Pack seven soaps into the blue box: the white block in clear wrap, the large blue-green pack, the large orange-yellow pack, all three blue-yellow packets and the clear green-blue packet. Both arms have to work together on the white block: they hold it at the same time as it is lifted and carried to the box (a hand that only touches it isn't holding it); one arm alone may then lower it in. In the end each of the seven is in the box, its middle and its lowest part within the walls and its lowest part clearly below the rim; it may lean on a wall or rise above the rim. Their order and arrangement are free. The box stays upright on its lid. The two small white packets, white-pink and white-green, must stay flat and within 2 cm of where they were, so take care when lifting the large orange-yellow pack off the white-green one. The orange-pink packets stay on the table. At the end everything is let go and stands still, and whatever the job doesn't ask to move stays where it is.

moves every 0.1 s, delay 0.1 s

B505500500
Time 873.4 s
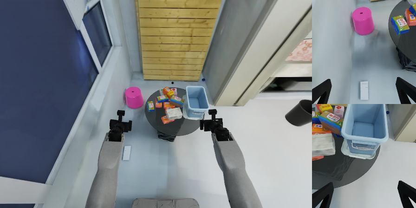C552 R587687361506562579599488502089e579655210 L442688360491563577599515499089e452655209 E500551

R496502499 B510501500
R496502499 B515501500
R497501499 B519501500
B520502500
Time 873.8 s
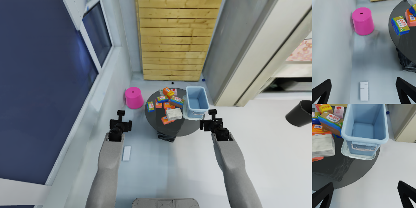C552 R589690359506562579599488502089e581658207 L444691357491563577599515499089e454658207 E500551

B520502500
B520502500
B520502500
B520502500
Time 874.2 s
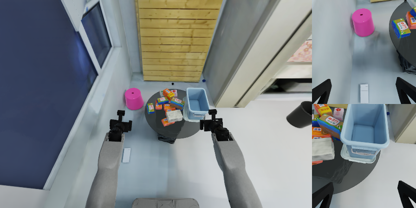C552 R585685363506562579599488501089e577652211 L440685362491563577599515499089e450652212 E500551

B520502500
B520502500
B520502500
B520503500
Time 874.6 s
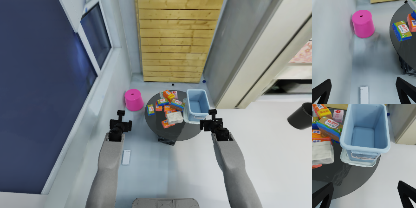C552 R587685361507562578599488501089e578653209 L442686361492563577599515498089e451652210 E500551

B520503500
B520503500
B520502500
B520502500
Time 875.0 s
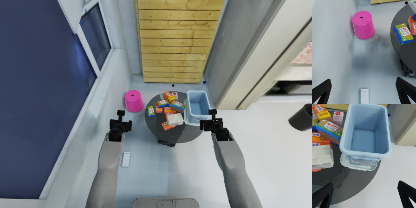C551 R586687361506562579599488501089e578655210 L441688360492563577599515499089e451655210 E500551

B520502500
B520502500
B520502500
B520502500
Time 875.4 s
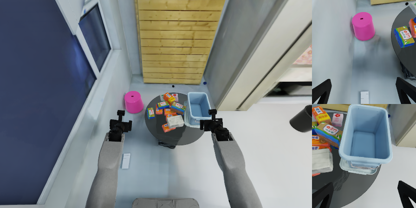C551 R587686363506562579599488501089e579653211 L442687362492563577599515499089e451653211 E500551

B520502500
B520503500
B520503500
B520503500
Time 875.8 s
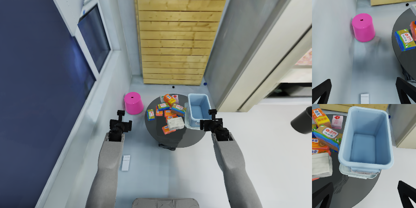C553 R585689360506562579599488501089e577656208 L440690359492563577599515498089e449656209 E500551

B520502500
B520502500
B520502500
B520502500
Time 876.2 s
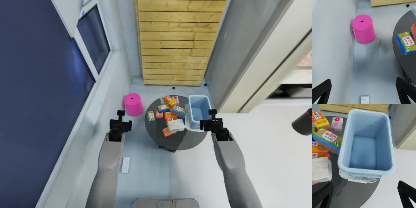C551 R587683363507562579599488501089e578651212 L442684363492563577599515498089e451651213 E500551

B520502500
B520502500
B520503500
B520503500
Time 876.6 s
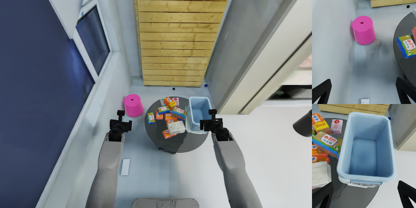C552 R585688362506562579599488501089e576655210 L440689361492563577599515498089e449655211 E500551

B520503500
B520502500
B521502500
B520502500
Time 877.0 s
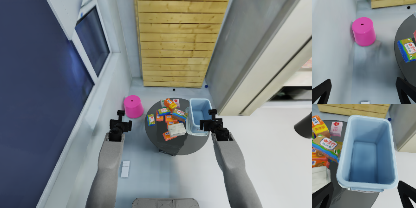C551 R588684358507562579599488501089e579652207 L443685358492563577599515498089e452652208 E500551

B520502500
B520502500
B520502500
B520502500
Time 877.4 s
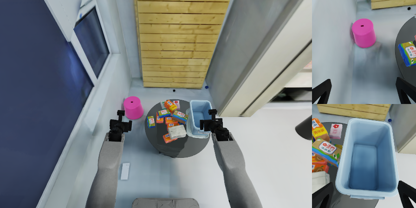C552 R582687362507562578599488501089e573654210 L437688362492563577599515498089e445654211 E500551

B520503500
B520503500
B520503500
B520502500
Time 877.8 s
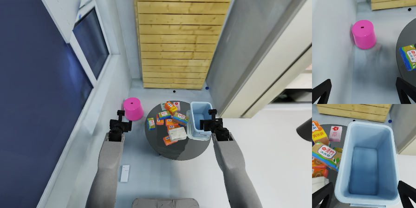C552 R586683362506562579599488502089e579651210 L441684361491563577599515499089e451650210 E500551

B520502500
B520502500
B520502500
B520502500
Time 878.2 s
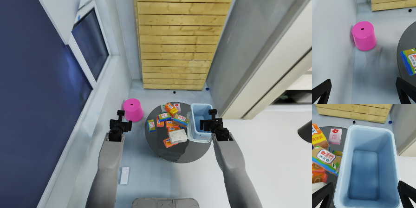C551 R586685363506562579599488502089e578652211 L441685361491563577599515499089e451652211 E500551

B520502500
B520502500
B520503500
B520503500
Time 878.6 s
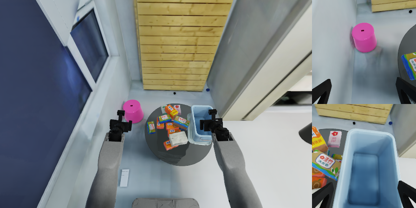C551 R590684363506562579599488501089e582652212 L445685362492563577599515499089e454652212 E500551

B520503500
B521502500
B521502500
B520502500
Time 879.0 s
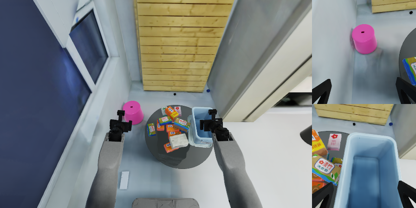C552 R585682362506562579599488501089e577650210 L440683361492563577599515499089e450649211 E500551

B520502500
B520502500
B520502500
B520502500
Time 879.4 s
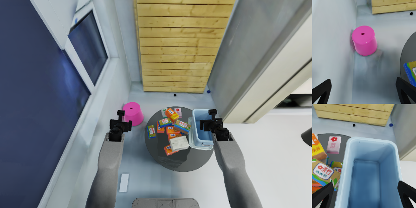C552 R586685362507562579599488501089e577653210 L441686361492563577599515498089e450652211 E500551

B520503500
B520503500
B520503500
B520502500
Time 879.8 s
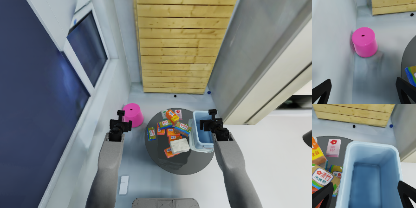C552 R587690356507562578599488500089e577657204 L442690357493563577599515497089e450657207 E500551

B520502500
B520502500
B520502500
B520502500
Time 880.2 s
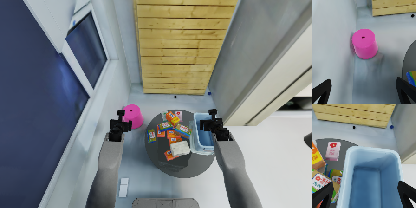C552 R586687361506562579599488502089e579655210 L441688360491563577599515499089e451655210 E500551

B520502500
B520503500
B520503500
B520503500
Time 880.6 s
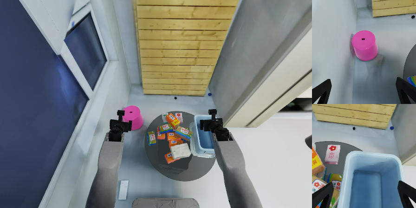C551 R585688365507562578599488500089e575656214 L440689366492563577599515497089e448655216 E500551

B520502500
B520502500
B520502500
B520502500
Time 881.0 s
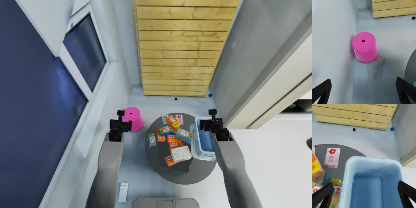C552 R588686362506562579599488501089e579654210 L443687362492563577599515498089e452654211 E500551

B520502500
B520502500
B520502500
B520503500
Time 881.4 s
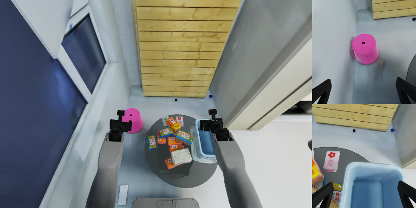C551 R585686362507562578599488500089e575653211 L440687363492563577599515498089e448653212 E500551

B520503500
B520503500
B520502500
B520502500
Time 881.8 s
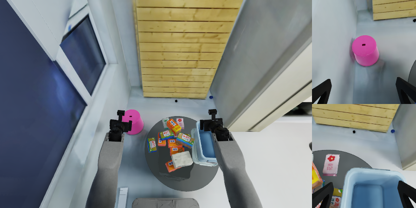C552 R588688357506562579599488501089e580655205 L443689356492563577599515499089e453655206 E500551

B520502500
B520502500
B521502500
B516502500
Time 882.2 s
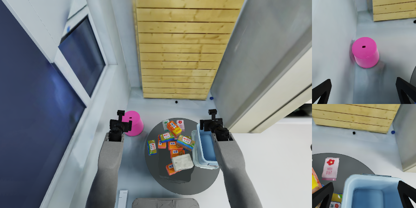C551 R586688364506562579599488502089e579655212 L441689362491563577599515499089e451655211 E500551

B511502500
B506502500
hold
hold
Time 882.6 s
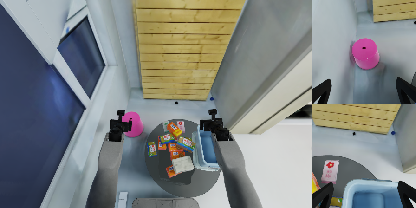C552 R583683363506562579599488501089e575651211 L438684362492563577599515499089e448651212 E500551

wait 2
R500507500e500507500 L500506500e500507500
R500514500e500514500 L500514500e500514500
R501520500e500520500 L500520500e500520500
R500522500e500522500 L500522500e500522500
R500523500e500522500 L500523500e500522500
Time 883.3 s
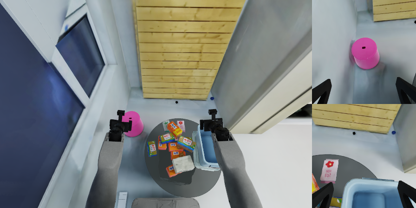C552 R586687363505562579599488502089e579654212 L441687361491563577599515500089e452654211 E500551

R500523500e500522500 L500522500e500522500
R500522500e500522500 L500522500e500522500
R500523500e500523500 L500523500e500523500
R500523500e500523500 L500523500e500523500
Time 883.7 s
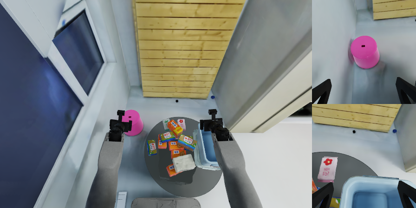C552 R585688361506562579599488502089e577656209 L440689359491563577599515499089e450656209 E500551

R500523500e500523500 L500523500e500523500
R500517500e500516500 L500516500e500516500
R500511500e500510500 L500510500e500510500
R500506500e500506500 L500506500e500506500
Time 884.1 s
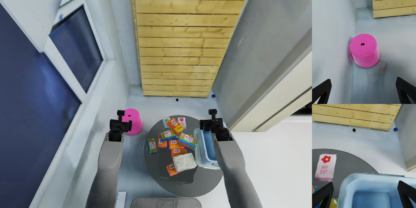C551 R587683362506562579599488501089e579651211 L442684362492563577599515498089e451651211 E500551

R500504500e500505500 L500505500e500505500
R500504500e500506500 L500504500e500506500
R500504500e500507500 L500504500e500507500
R500505500e501506500 L500504500e500506500
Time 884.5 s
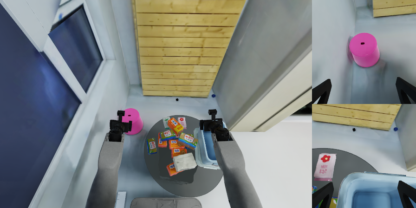C551 R587684362506562579599488501089e579651211 L442685362492563577599515498089e451651211 E500551

R500504500e500505500 L500504500e500505500
R500504500e500505500 L500504500e500505500
R500504500e500506500 L500505500e500506500
R501505500e501507500 L500504500e500507500
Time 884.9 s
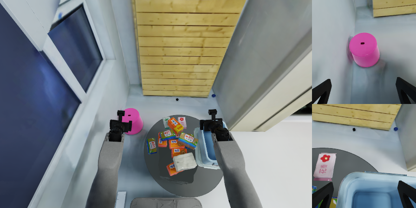C552 R587686363506562579599488502089e580653212 L442687361491563577599515499089e452653211 E500551

R500505500e500507500 L500505500e500507500
R500504500e500505500 L500503500e500505500
R500504500e500505500 L501504500e500505500
R500504500e500506500 L501504500e500506500
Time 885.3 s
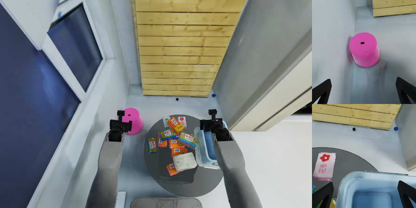C552 R587686363506562579599488502089e580653212 L442687361491563577599515499089e452653211 E500551

R500504500e500506500 L500503500e500506500
R500503500e500505500 L500503500e500505500
Re500502500 Le500502500
Re500501500 Le500501500
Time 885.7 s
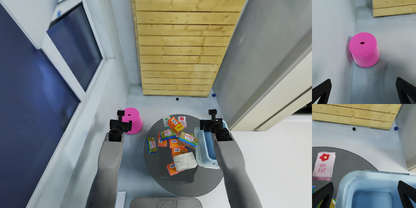C551 R583685362505562579599488502089e577652210 L438686359491563577599515500089e449652209 E500551

Re500501500 Le500501500
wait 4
R498496500499497500491
R495491499499495500491
R486492498497485499495
R478496496495476499500
R471500493493468497500
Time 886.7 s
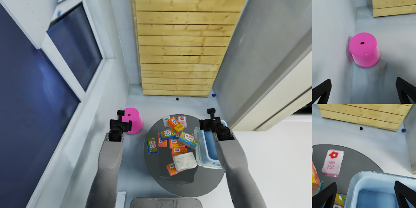C551 R577682361494564577598490516080e583651211 L438685359491563577599515500089e449652209 E500551

R471499493492465496500e575480523
R466499492492460494500e576474535
R461499492491456493500e574469546
R457501490491453492500e568465556
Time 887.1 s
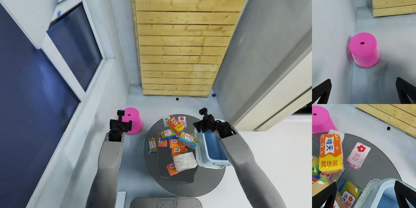C551 R563682358468570564585491553080e603646217 L438685359491563577599515500089e449652209 E500551

R459500490492451490500e559462565
R463498493494451488500e545462570
R466498494495454488500e530466568
R474499495496463490500e519473556
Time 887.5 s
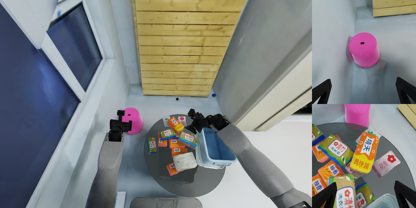C551 R548683354449577538551491585080e617637233 L438685359491563577599515500089e449652209 E500551

R473501495496463490500e510475556
R482501499498471492500e504482544
R479500501499471492500e496484545
R486499504500480494500
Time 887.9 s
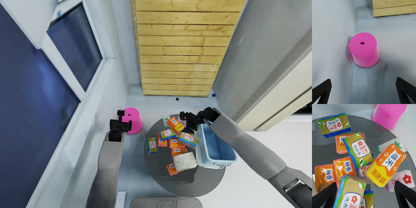C551 R537684350446583513512493599080e619631248 L438685359491563577599515500089e449652209 E500551

R478500504501477494500
R468505499501470493500
R459512494500464492500
R454507500503464493500
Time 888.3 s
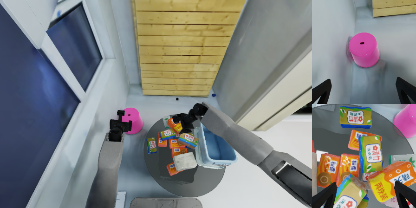C551 R529688347455589493474495596080e614626262 L438685359491563577599515500089e449652209 E500551

R456507502505464494500
R458511500505465494500
R459515498505465493500
R458515497505465494500
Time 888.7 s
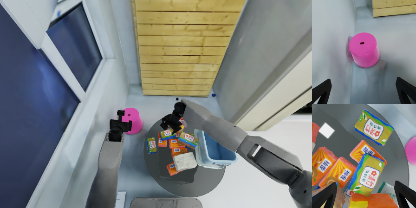C551 R513693345472594479429494571080e599623276 L438685359491563577599515500089e449652209 E500551

R456515495506464495500
R457515496507464495500
R458515496507465496500
R458515496507466498500
